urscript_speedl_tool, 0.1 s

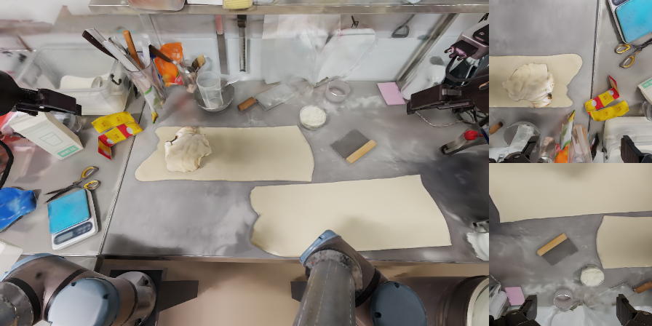R 374 351 305, 0 89 46, -100 -1 2, 87. L -397 361 313, 1 89 46, -100 -1 3, 88. Camera 781, -1 89 46, 100 1 0

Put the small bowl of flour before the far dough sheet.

speedl(in_tool([-0.023, -0.015, 0.045, 0.01, 0.04, -0.16]), a=5) # right
rq_move(2) # right
speedl(in_tool([0.000, 0.000, 0.000, 0.00, 0.00, 0.00]), a=5) # left
rq_move(0) # left
